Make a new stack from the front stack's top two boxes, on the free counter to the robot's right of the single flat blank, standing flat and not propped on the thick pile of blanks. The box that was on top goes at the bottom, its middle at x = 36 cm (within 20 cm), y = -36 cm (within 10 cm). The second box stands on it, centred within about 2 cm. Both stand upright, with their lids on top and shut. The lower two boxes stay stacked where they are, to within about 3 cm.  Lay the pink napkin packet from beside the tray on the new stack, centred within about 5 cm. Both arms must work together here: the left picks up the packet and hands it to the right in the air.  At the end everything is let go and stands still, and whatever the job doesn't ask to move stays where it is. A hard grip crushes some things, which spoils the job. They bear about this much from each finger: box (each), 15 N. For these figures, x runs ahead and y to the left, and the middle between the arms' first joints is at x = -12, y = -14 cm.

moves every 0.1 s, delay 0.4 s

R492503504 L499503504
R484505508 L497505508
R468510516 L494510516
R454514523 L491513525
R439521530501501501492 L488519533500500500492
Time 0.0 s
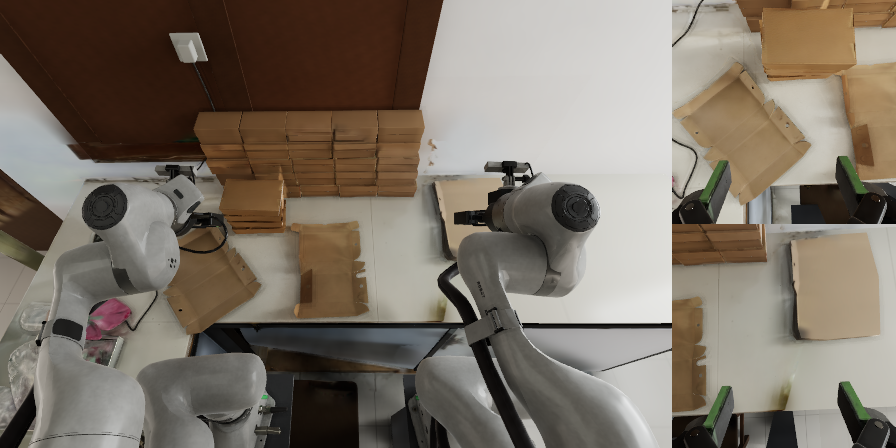C557 R581681366500586551600500499091e567640215 L412683366499587549600500501091e431639217

R431525535500501502492 L485522539500501500492
R426527537501495502490 L484524543499507501491
R424528539501489503500 L485524545499514502500
R424527539502479504493 L486522547499524502493
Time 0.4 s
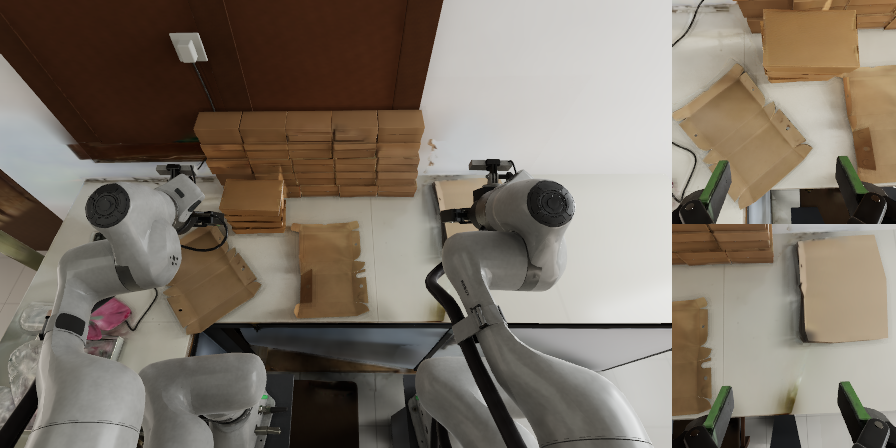C557 R572683370501586551600499500090e568638218 L411685369499587549600500502090e430636219

R423526540502473505500 L488521548499532503500
R423524540503467505493 L488520549499537503493
R425523541503464504500 L488520549499539503500
R426524543503463504493 L488520550499540503494
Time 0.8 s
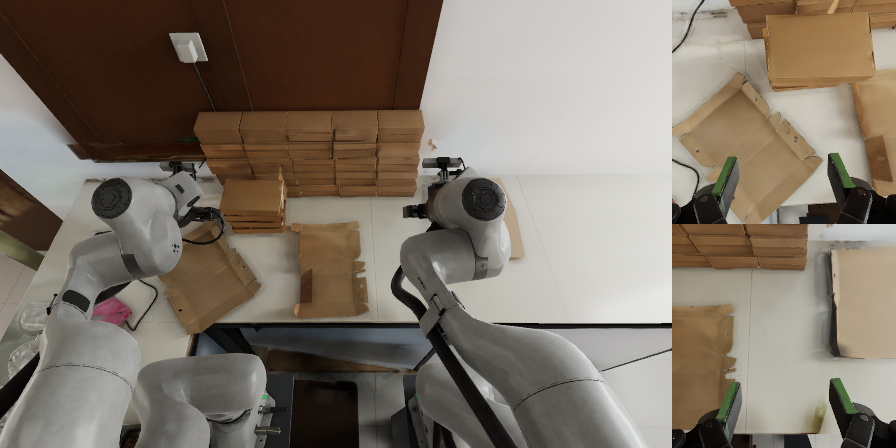C557 R548691380496585553600499509079e571628231 L406693380503587549600501491079e424627232

R425524544504462503500 L488520550499541503500
R425525545504462503493 L488520548498541504493
R425525546505463502500 L487520547498541504500
R426524547506463501493 L487519547498541505493
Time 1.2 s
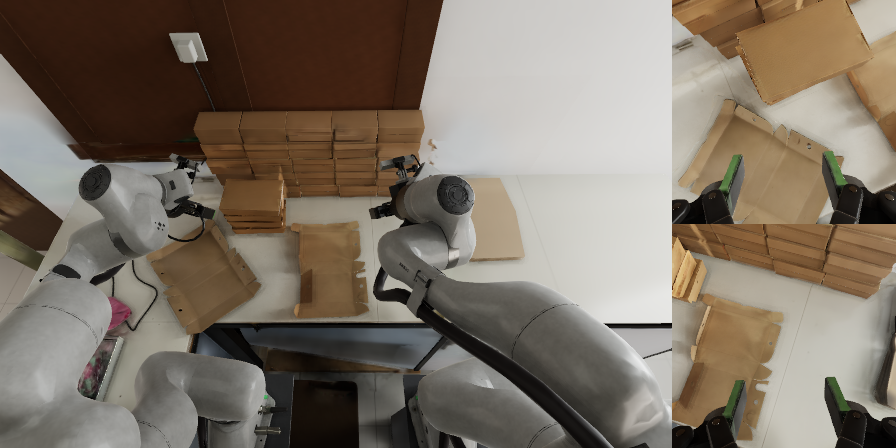C557 R524698389474583550590503543071e577618251 L402700391519588544589504454072e412620248

R426522548508463501500 L486518547498541505500
R426521548508463501494 L485518545498539506492
R447513538507474500500 L487511538499530507500
R446513540507474500500 L486512540499531510500
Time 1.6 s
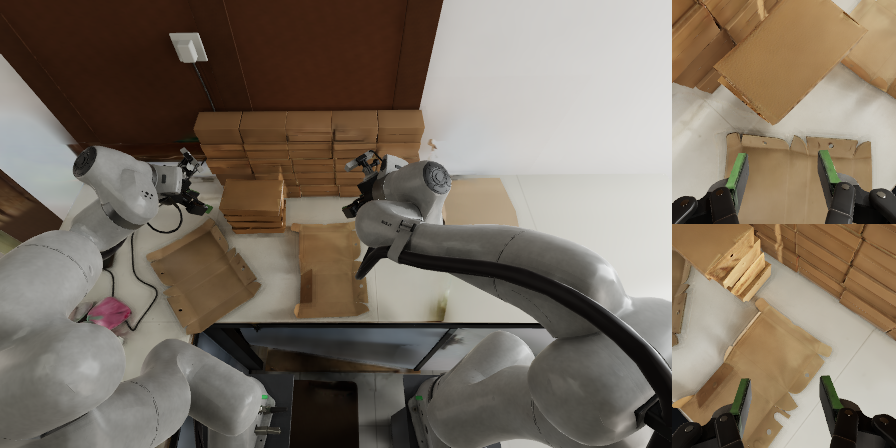C557 R501706398452579537567506574063e576614276 L398708402534588533563505423064e407617270

R448513536506474501500 L489513538498531509500
R445514536506472502500 L487517536498532508500
R452514534506475502495 L486520531497527507500
R459514532505479501495 L488519526497523505500
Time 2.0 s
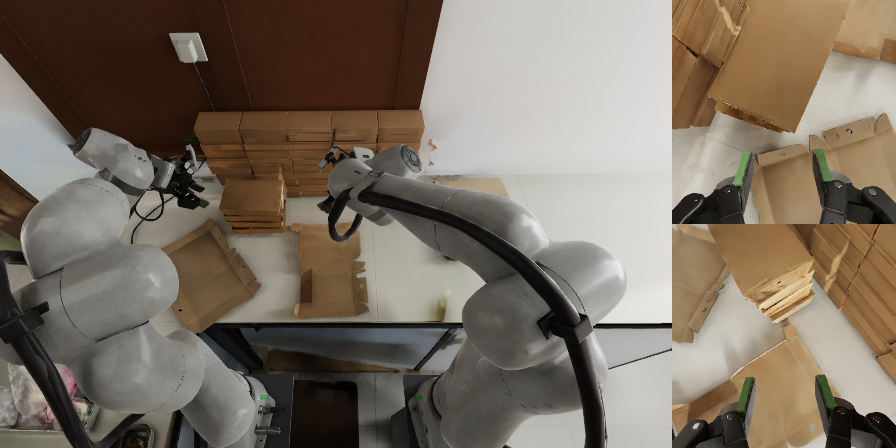C557 R482713407441577524541503591057e560615293 L395712411542588521534506406056e418617296

R470511526504484501500 L491513520498518502495
R476506521503488502500 L494506516499514500495
R485501514502492502500 L497501511499509499500
R491498510502495503500 L499498508499506499500
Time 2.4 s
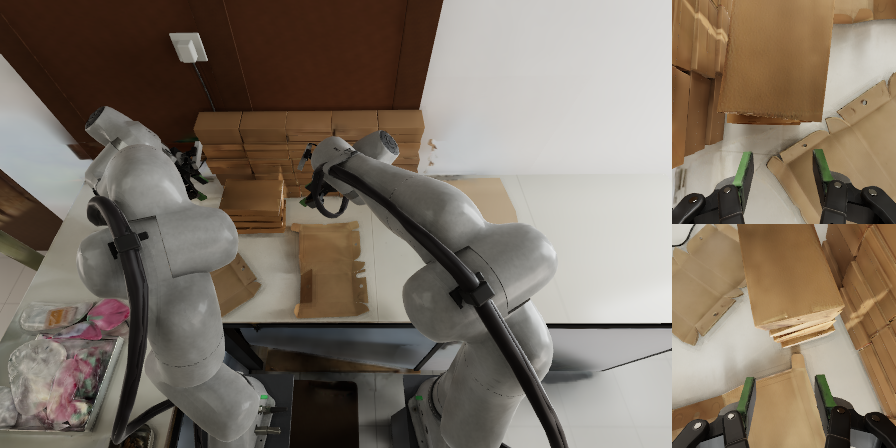C557 R468717414436576511517500599052e544621302 L392717419539592508506506400056e430623316

R495496506501497503500 L501496506500503499500
R497495503501498503500 L503496504
R498495502501498503500 L503496503
R498495501501498503500 L503497503
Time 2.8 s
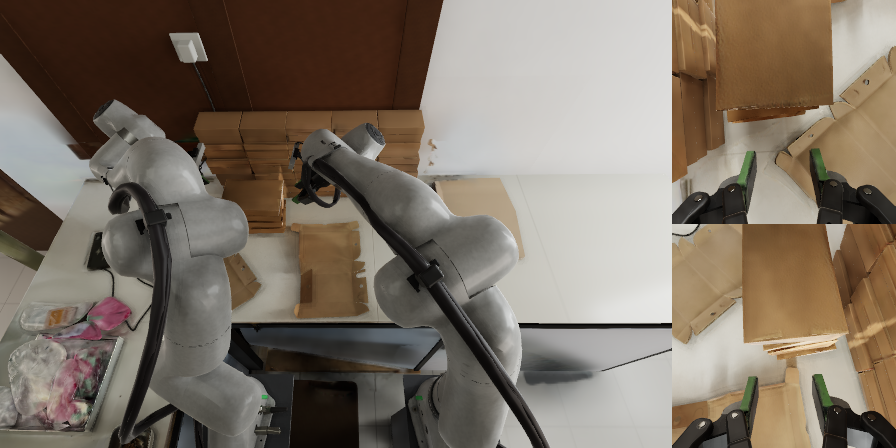C557 R462720418436576507508498600052e537625308 L390720422538592503496505400051e432628324

R499496501 L502497503
R499498501 L501499502
hold
hold
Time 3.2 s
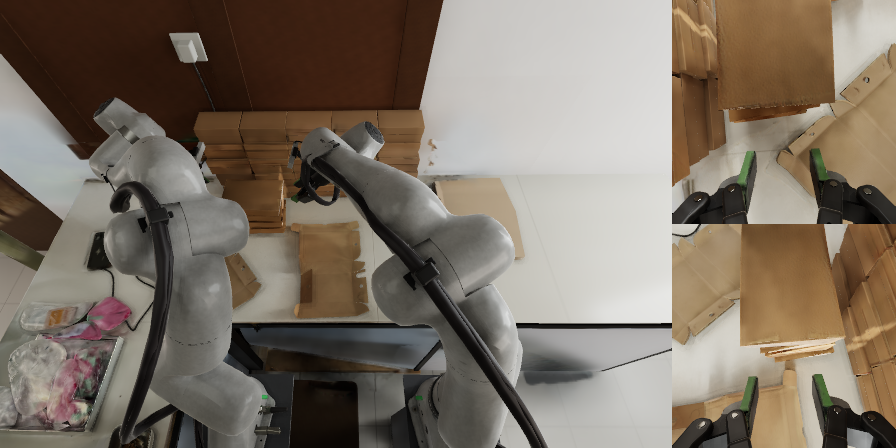C557 R462719418435575506507498600052e537626308 L390719422538592503495505400051e431629325

hold
hold
hold
hold
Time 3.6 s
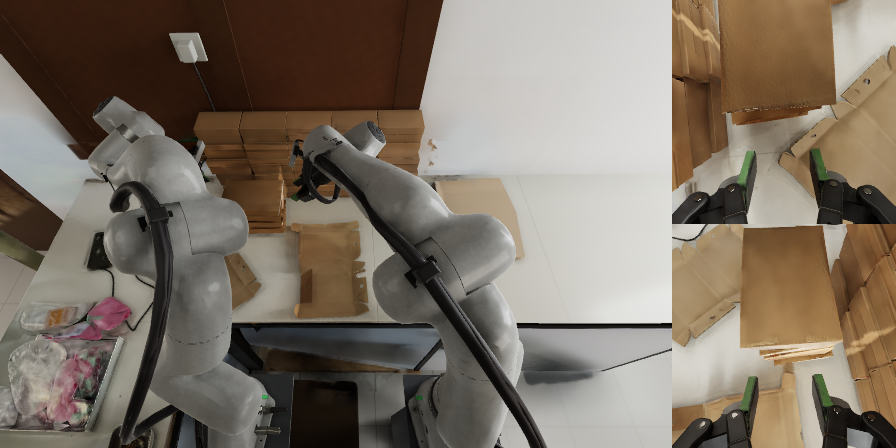C557 R462718419433574506506497600052e537626309 L390719423539592503494505400051e431629326

R499506501 L502505500
R497513501 L503510500
R493525503 L505520500
R490536505500499499500 L506529500500499500500
R487543508 L508536499
R486546510 L508539500501497501500
R484539512 L510533500502497501500
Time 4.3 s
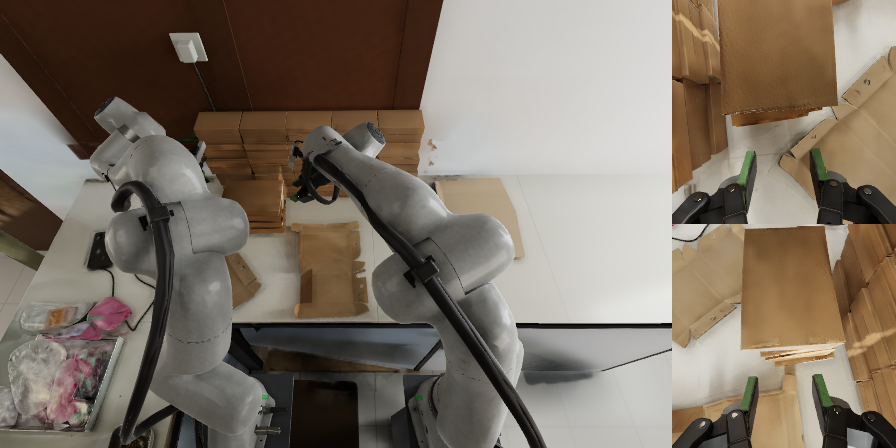C557 R460721418433574505505498600052e536627310 L391720423539592502494505400051e431630327

R483531512 L512526500502498502500
R484519511 L512516500503499502500
R485511510 L512510500503499502500
R488506509 L510506499503499502500
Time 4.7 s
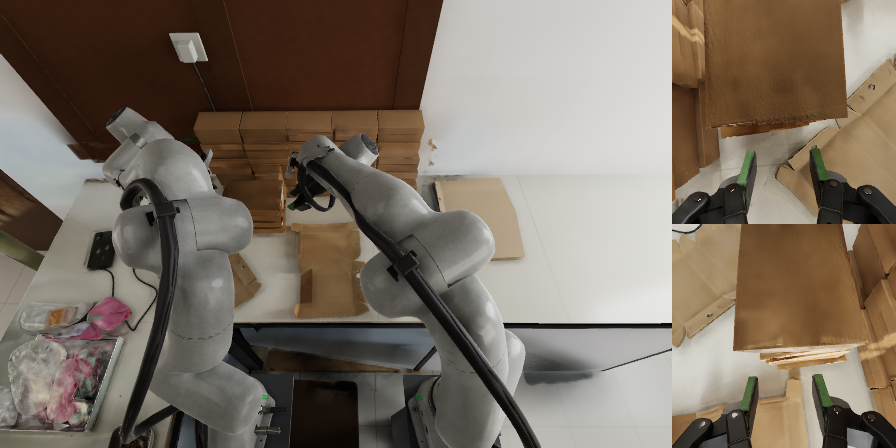C557 R457731418433574503504499600052e532631313 L394729423541591501494503400051e432632328

R491503508 L508504499503498501500
R495502507 L506502498502498501500
R498502506 L504501498502498501500
R500502505 L503500498502498501500
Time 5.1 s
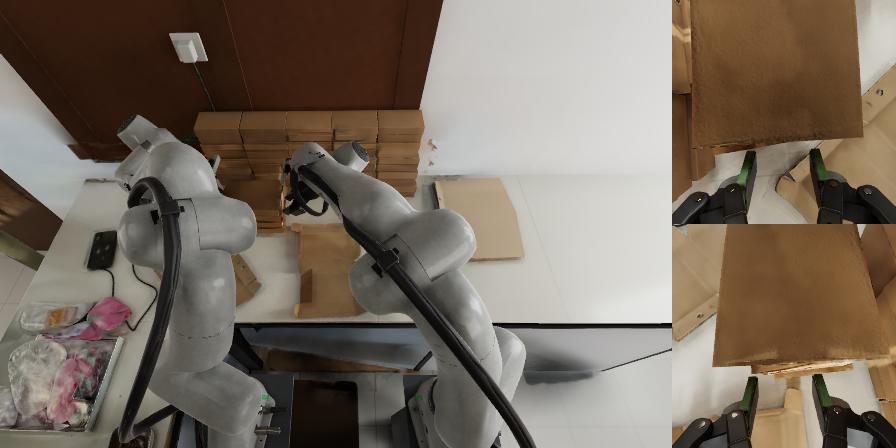C557 R451738419433574503503499600052e527636316 L398734423540592500494503400051e434632329

R500502505 L503500498502498501500
R500501503 L503500498502498501500
L503500498502498501500
L503498498
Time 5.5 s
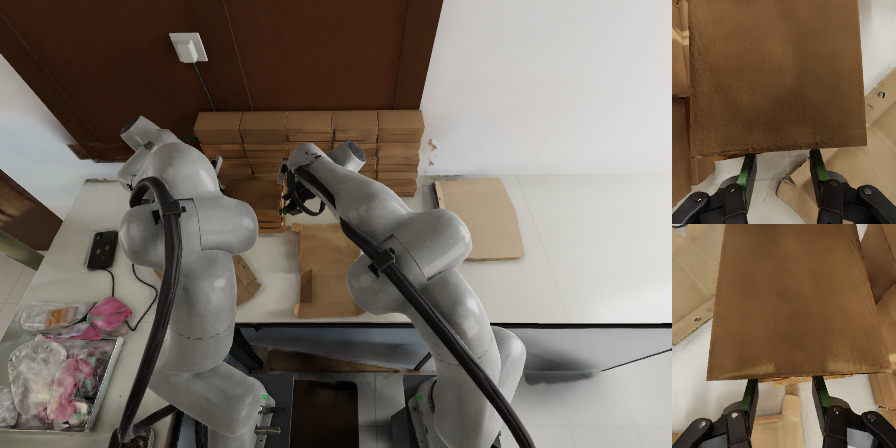C557 R450738420433574504503498600052e527637317 L399735423540591500494503400051e434632329

L502498498
L500498499
L499499499
L498500500
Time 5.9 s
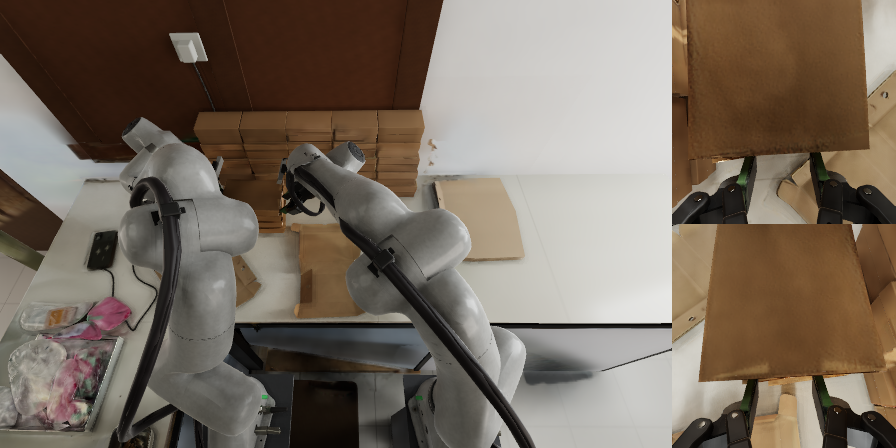C557 R450739421433574505504497600052e526637317 L399735423539592502495505400051e434631328

L498501500
L498501500
L498501500
L498501500
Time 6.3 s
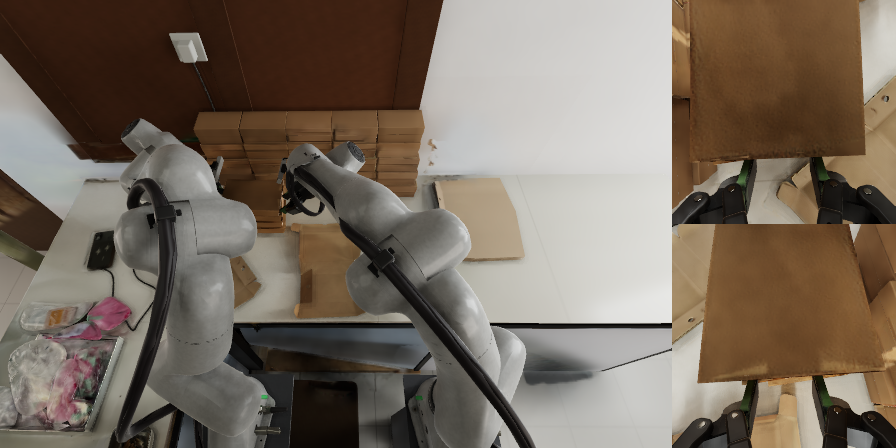C557 R450739421433574505505497600052e526637317 L400734423540592504496506400051e434630327

L498501500
L498501500
L498501500
hold
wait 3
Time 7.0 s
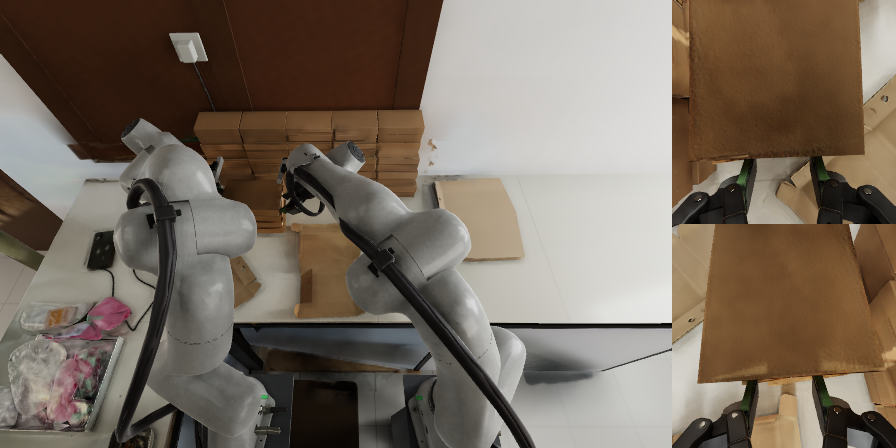C557 R450739421433574505505498600052e526637317 L400734423540592503496505400051e434630327

hold
hold
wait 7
R498500500 L502499500
R497500500 L504499500
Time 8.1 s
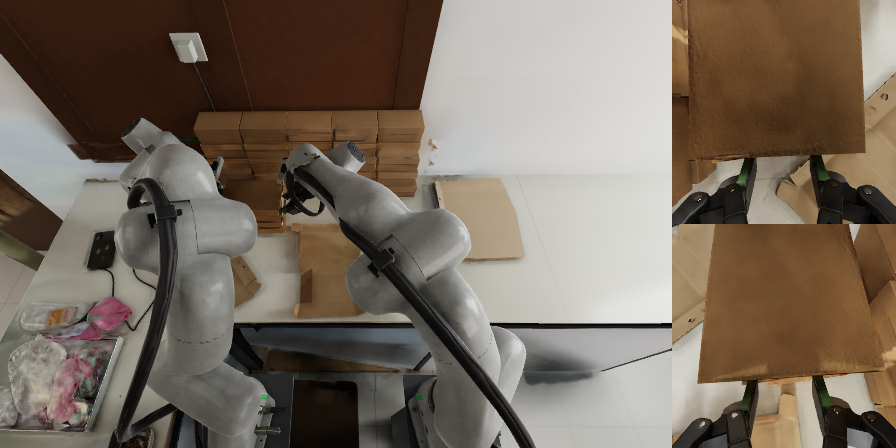C557 R450739421433574505505498600052e526637317 L399735423539592503496505400051e434631327

R495500500 L506499499
R494501501 L508500499
R492501502 L510500499
R491502502 L512500498
R489502502 L514499498
R486502502 L517499497
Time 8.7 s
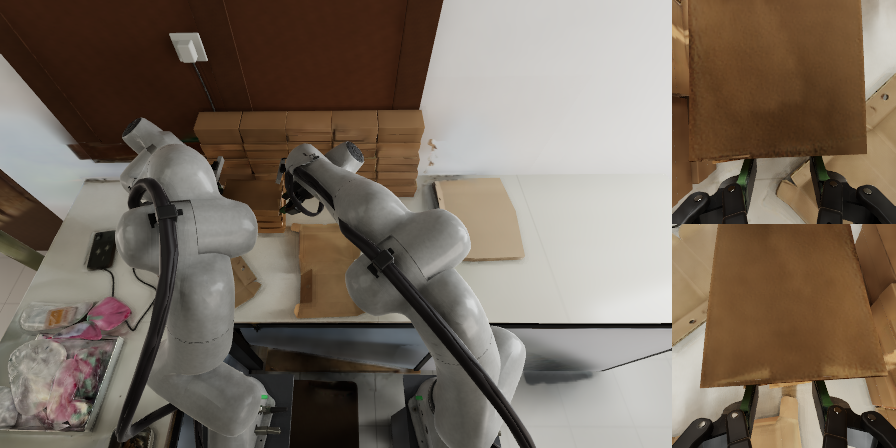C557 R449738421433574505505498600052e526637317 L400735423539592503496505400051e435631327

R486502502 L518499496
R486501501 L518499496
R487501501 L519499495500500497500
R487501500 L519499495500500497500
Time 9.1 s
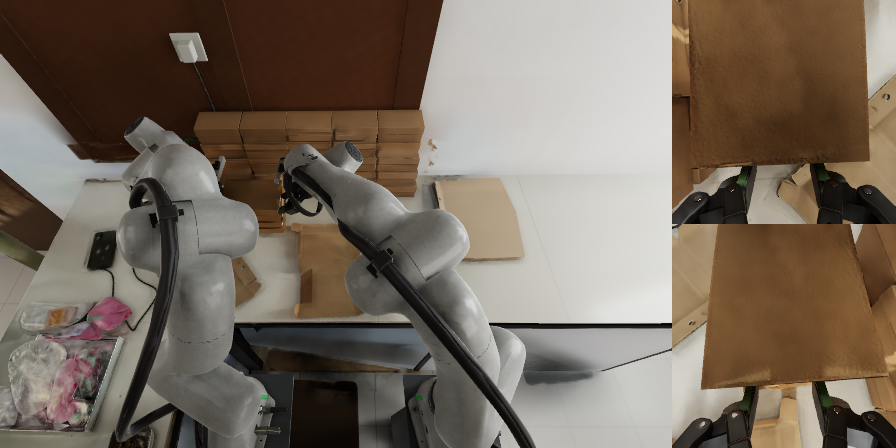C557 R448738421434575505505498600052e526637317 L400735424537593503496505400051e435631327

R487501500 L519499494500501496500
R487501500 L519499494500501496500
R487501500 L519499494500501496500
R487501500 L519499494500501496500
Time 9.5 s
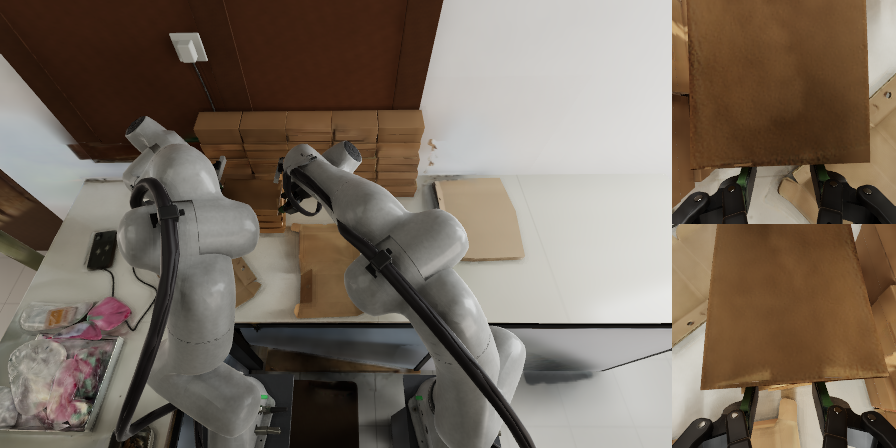C557 R448738421434575505505497600052e526637317 L400735424536593503496505400051e435630327

R487496499 L519495493500501496500
R487492498 L519490492500501496500
R488484495 L520483490500501496500
R490476493 L521477488500501496500
R497468486 L529470481501501496500
R504462479 L536466474501501495500
R518466468 L550473464500501494500
R530473459 L562481456500501493500
R541481450 L573490448500502492500
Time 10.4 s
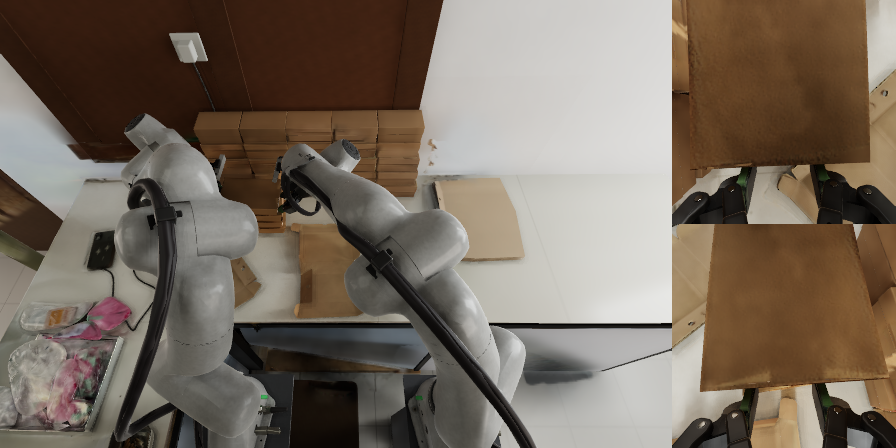C557 R448736421435576505505497600052e527636316 L399731423534594503496504400051e435628323

R549485444 L580496442500503491500
R553487441501499503500 L584498439500503491500
R555487439501500503500 L586498437501504490500
R557489440501500503500 L588500439501504490500
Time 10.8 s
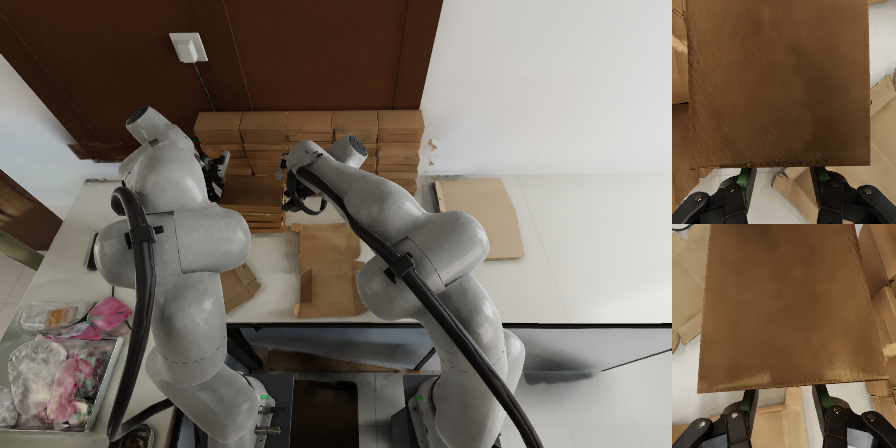C557 R456730415435576506506498600052e534629311 L407725418532595503497504400051e432622313

R558490441501500504500 L589501440501505490500
R558493445502500504500 L589505443500505491500
R558496449502500504500 L588509447500505492500
R558500454502500504500 L588515452500505494500
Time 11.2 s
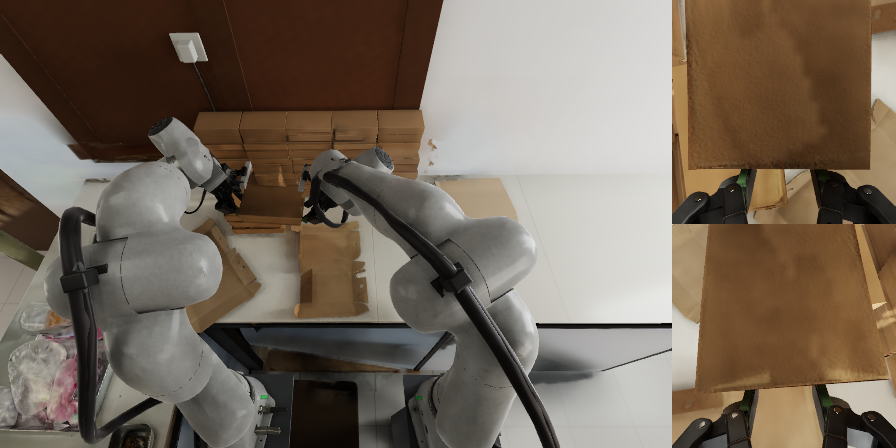C557 R474730403436577507508498600052e546621303 L425725406532595502496504400051e425616298

R558503459502500505500 L587520455499505495500
R557505463502499505500 L586523459499505495500
R556507467502499505500 L585525462498504495500
R554508470503499505500 L584527465498503495500
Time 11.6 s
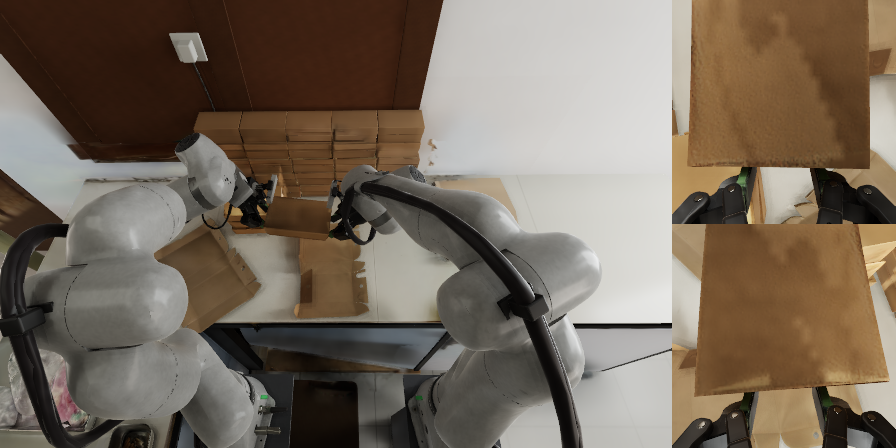C557 R494734391437577508512499599052e560615294 L446728396535593503493506400051e419614288

R553509471503500505500 L582530467498503496500
R552509472503500505500 L580532468498503497500
R551509473502500506500 L579533469497504497500
R549508474503499506500 L577533470497504498500
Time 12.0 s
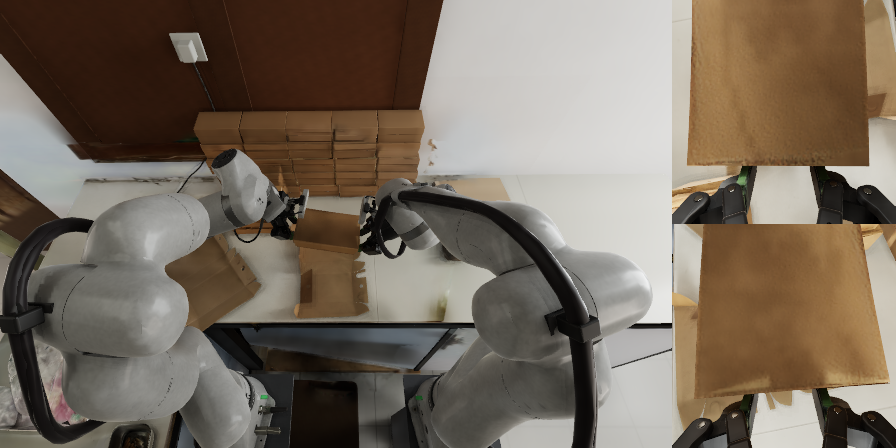C557 R516741383438578510514499599052e570614289 L468734390537593502489507401051e422614289

R548508475503499507500 L576532471498504498500
R548508477503500507500 L576532473499505498500
R549509478503500507500 L577532474499505499500
R549511479503499507500 L577532475499505499500
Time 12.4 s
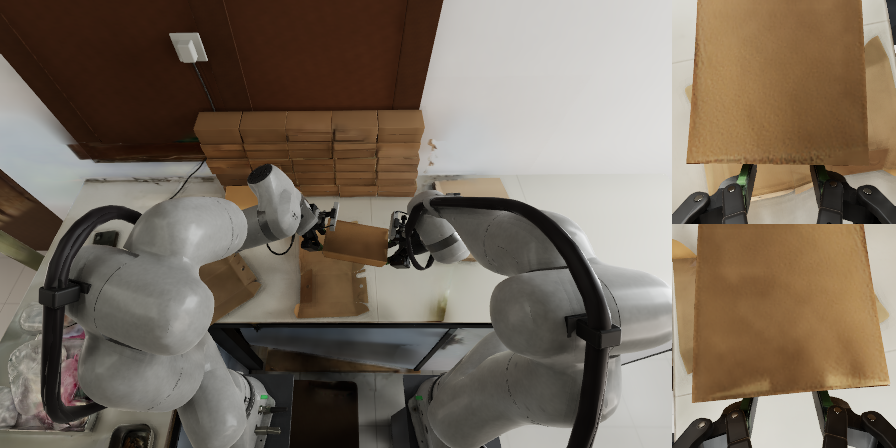C557 R537749377439579511517499599052e576614287 L489741384538592501488506401051e432615293

R549513481502498506500 L577532475499504499500
R545516484502497506500 L573532476499503498500
R540518487502497505500 L568532478499502498500
R529522492502496505500 L557535482
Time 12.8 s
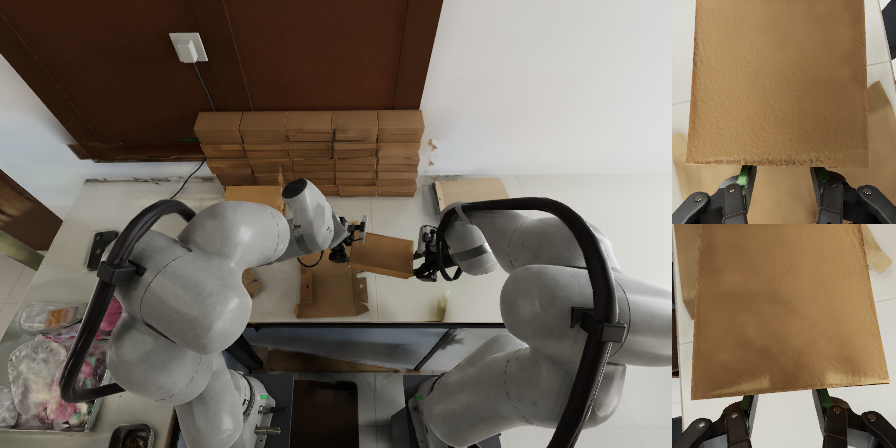C557 R556755370439578514520498598052e578614288 L509749379538593500485506401051e445618296

R520527496502496505500 L547536486
R507529501502497505500 L535536490500502498500
R500530504502497504500 L528534493500502498500
R493527506502497504500 L521529495500502497500
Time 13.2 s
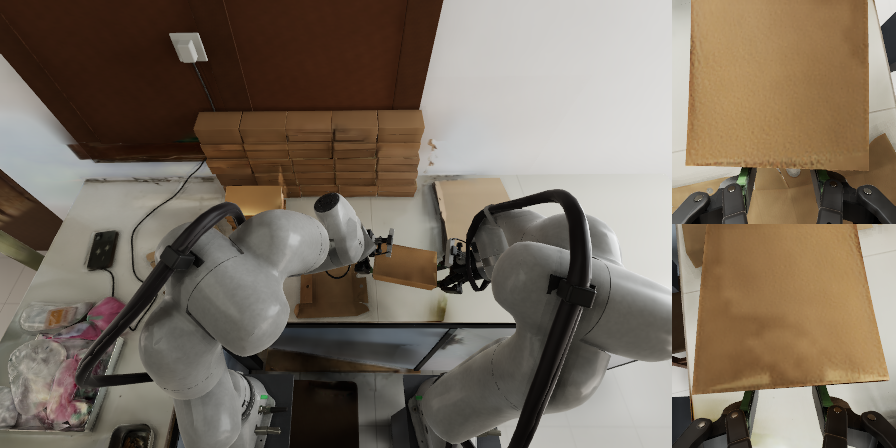C557 R572761364438577514520498598052e577615294 L524757374538593499484505401051e457622299

R489522508503497505500 L518524497500502497500
R488515508504497505500e503513524 L516516497500502496500
R487508509505498506500 L516510498501502496500
R488500510506499506500 L516504497501502496500
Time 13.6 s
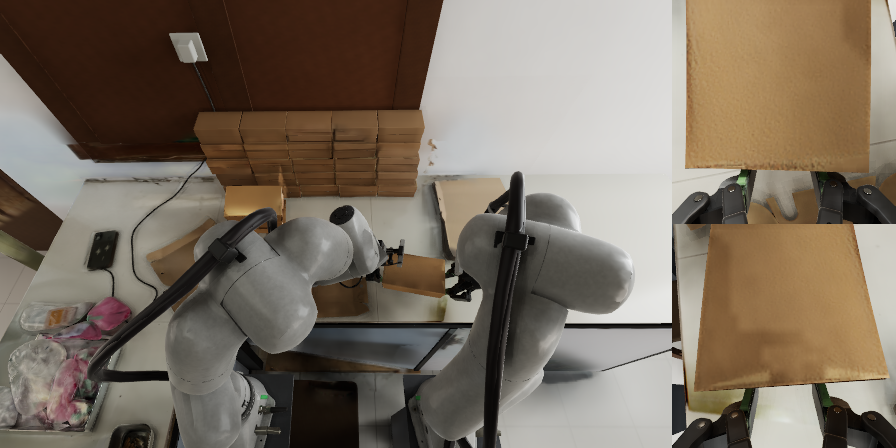C557 R579772362438578513520500598052e569621311 L531769372536593498484504401051e467628303

R488495510506500505500 L517500496501502496500
R490492509506500504500 L513498497500501496500
R489492508505500504500 L513498496500501496500
R489492508505500504500 L512498496500501496500
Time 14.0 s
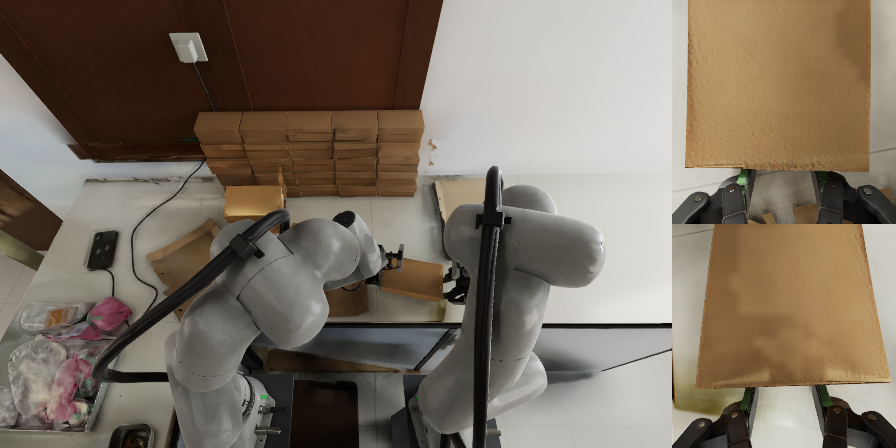C557 R578778362437577510517502598052e568625319 L532774372536593498483504402051e470631305

R489492508505500504500 L512498495500500496500
R489492507505500504500 L512498495500500497500
R489492507505500504500 L512498495500501497500
R498493504505500504500 L503498498500501497500
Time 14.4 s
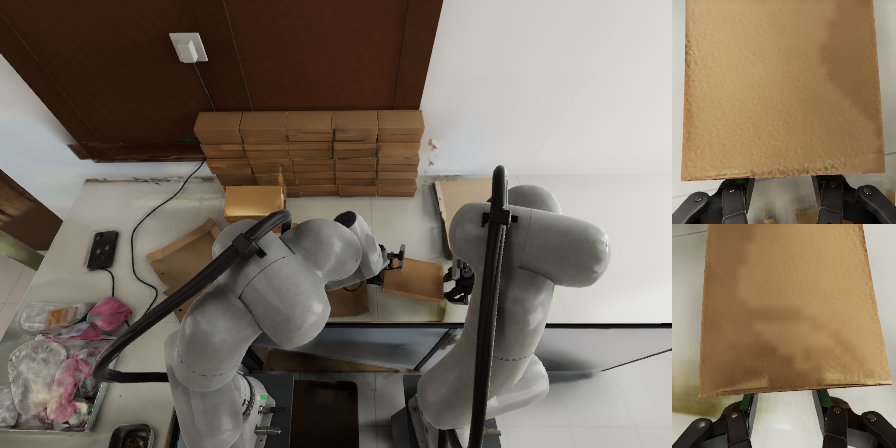C557 R578778362437577510517501598052e570625319 L532774372536593498483505402051e471631305

R506494501505500504500 L495497500500501497500
R515493497505500503500 L485495502500501497500
R525493494504500502500 L476492504500500497500
R529482494504500501500 L471483503499500497500
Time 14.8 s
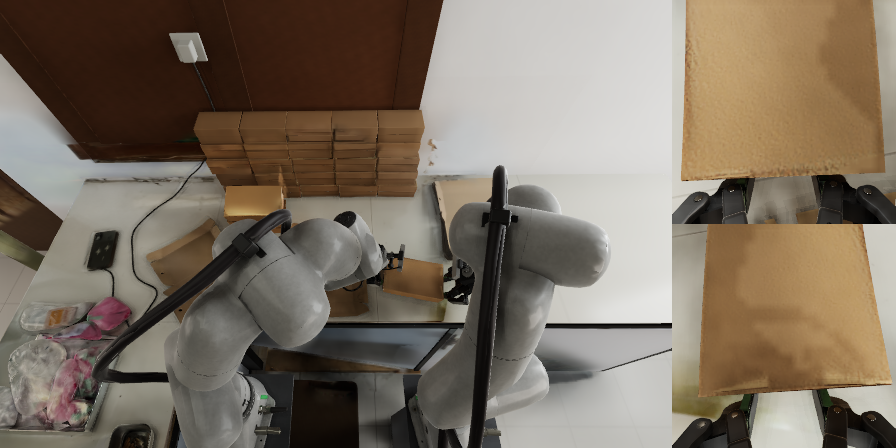C557 R578778362437577511517501598052e572625319 L532774372537593498483505402051e470631305

R527471495504500500500 L468473500499501497500
R519452499504500501500 L466456497499502497500
R512436501504501502500 L464443494498502497500
R494421508504502503500 L459430493497501497500
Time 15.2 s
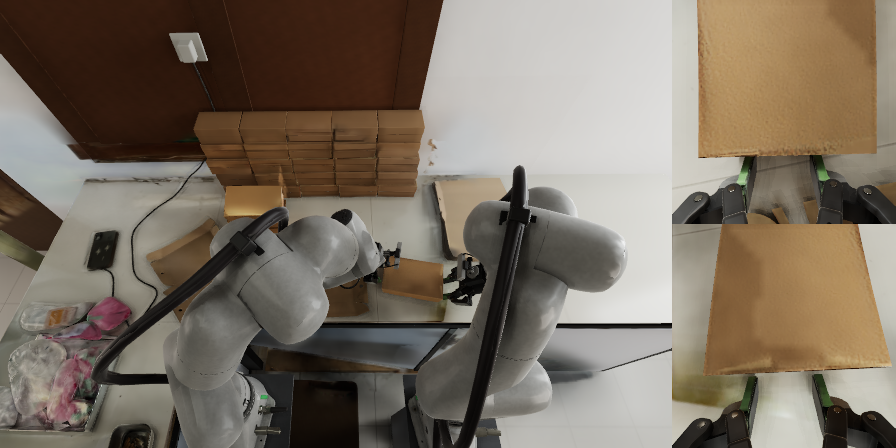C557 R584778361435575511517501599052e577624317 L528774376537593499484506401051e468630306

R477413512504503504500 L453422491496501497500
R450424519504503504500 L442426491496500497500
R431439523504502504500 L433433491496499497500
R418458525503500503500 L424446491496498497500
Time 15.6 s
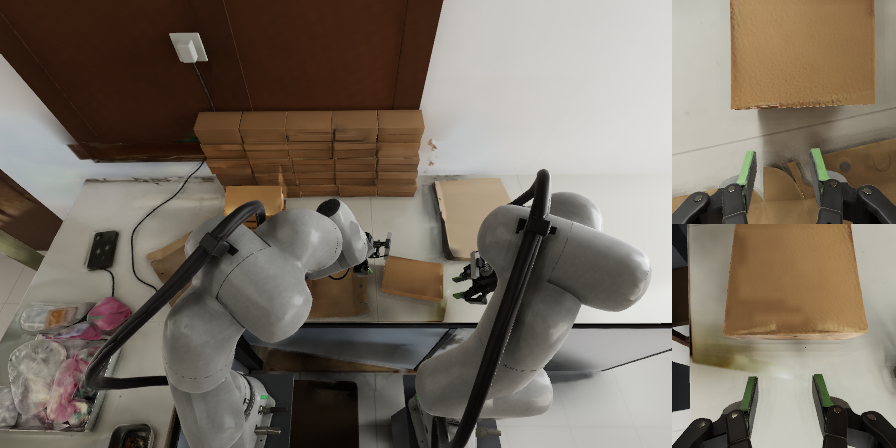C557 R590769360437577509515501599052e579621309 L521764380537593501483508402051e460625304

R416473526 L419456491496498497500
R417481529502500501500 L419463492496498497500
R420484530502500501500 L420466493496498497500
R422485532 L422466494496499497500
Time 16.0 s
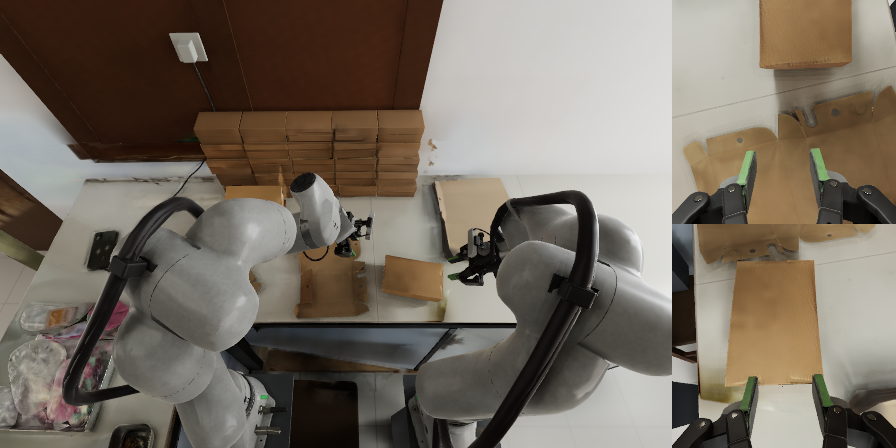C557 R578749368435575511515499599052e578615289 L505743384537593502484508402051e442617296

R423484534501501502500 L424466495496499497500
R424483537501501502500 L425467497497500497500
R425484540501500502500 L425468500498500497500
R426488541 L426474505498501497500
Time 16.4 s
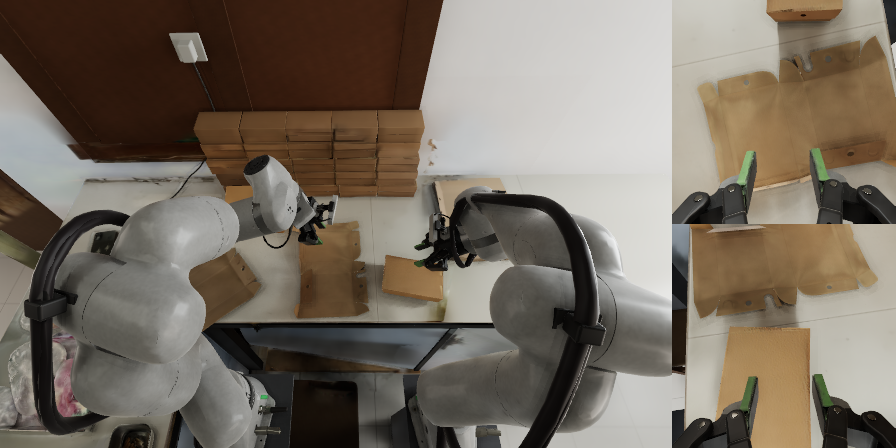C557 R553744376435576509511498599052e574614285 L480732388537593502487508401051e425614288

R426490542500500502500 L426480510498502498500
R425492543 L427492517498502498500
R424493544499500502500 L428501524497502498500
R424493544 L430512531497502499500
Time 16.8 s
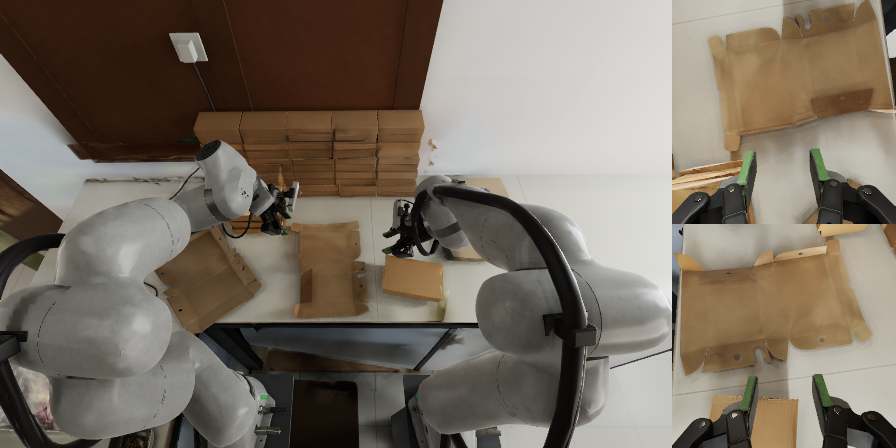C557 R525738386435575508509497600052e569614289 L452721391538593504493507401051e416614281

R424493545499500501500 L433519537497502499500
R424493545 L435524542497502499500
R423493546500500501500 L435527545497502500500
R430495543 L440526543497502500500
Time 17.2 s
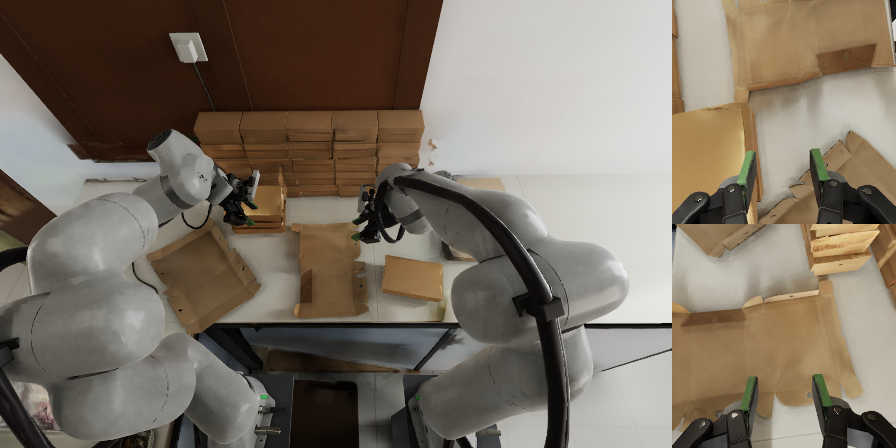C557 R502734395434575507507497600052e561616297 L427718397539592505495508400051e415614284

R437496540500500501500e476522538 L446524540497502500500
R450499534e481520533 L457520533498502499500
R461500529499499501500 L466516528499503498500
R475501524 L478511522499503497500
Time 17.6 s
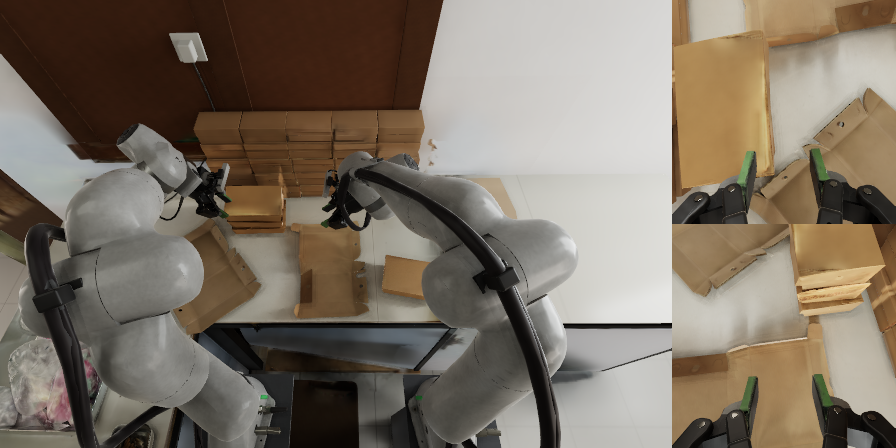C557 R479730405434575506505497600052e552620306 L405723408538592505498507400051e423617301

R483501520 L486507517500503496500
R492501514 L494503511500503496500
R497502509 L501500507501503495500
R500502505 L505498504501502495500
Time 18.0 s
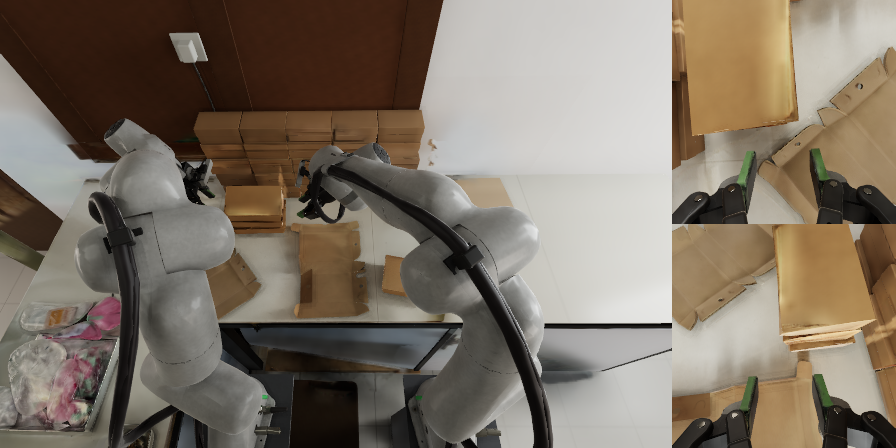C557 R463729412433574505504496600052e547624312 L391729415536593504498505400051e428624317

R502502503 L507498502501502495500
R502502502 L507498501501502495500
R502502502 L507498501501502495500
R502502502 L505499501501502496500
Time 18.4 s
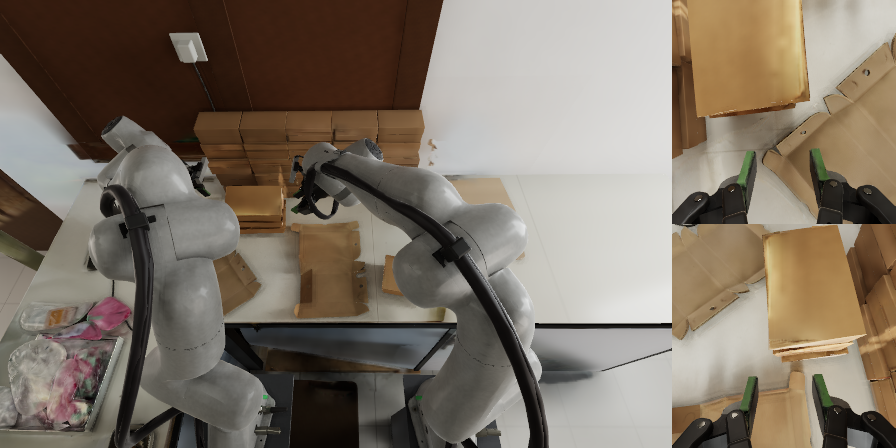C557 R461729415433574506504496600052e545626315 L388730418535594502498504400051e428627322

R501501501 L502500500501501497500
hold
hold
hold
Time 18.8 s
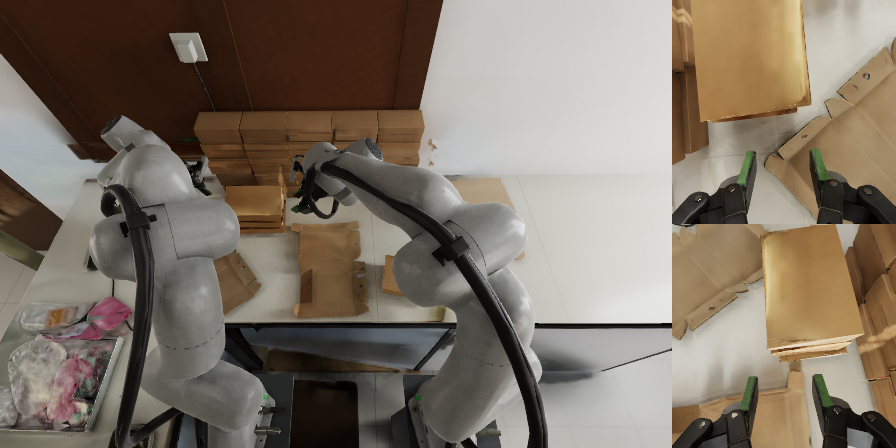C557 R461729415433574506504496600052e545627316 L390730418538592503497504400051e428627323

hold
hold
hold
hold
